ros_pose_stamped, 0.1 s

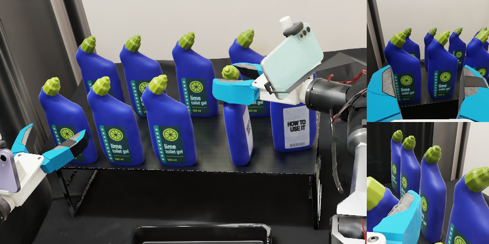R 637 -91 344, 60 79 -8, 80 -60 0, 55. L 497 230 334, 97 -25 1, -25 -97 -1, 111. Camera -268 -199 883, 80 19 -57, 12 -98 -16
right_pose: {position: {x: 0.6368, y: -0.0907, z: 0.3442}, orientation: {x: -0.658, y: -0.327, z: -0.608, w: 0.302}}
right_gripper: {position: 0.0554}
left_pose: {position: {x: 0.4971, y: 0.2298, z: 0.3339}, orientation: {x: 0.697, y: -0.091, z: 0.706, w: 0.088}}
left_gripper: {position: 0.1106}

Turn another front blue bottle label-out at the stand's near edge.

right_pose: {position: {x: 0.6301, y: -0.0848, z: 0.3660}, orientation: {x: -0.646, y: -0.320, z: -0.617, w: 0.315}}
right_gripper: {position: 0.0159}
left_pose: {position: {x: 0.4970, y: 0.2298, z: 0.3338}, orientation: {x: 0.697, y: -0.091, z: 0.706, w: 0.088}}
left_gripper: {position: 0.1101}
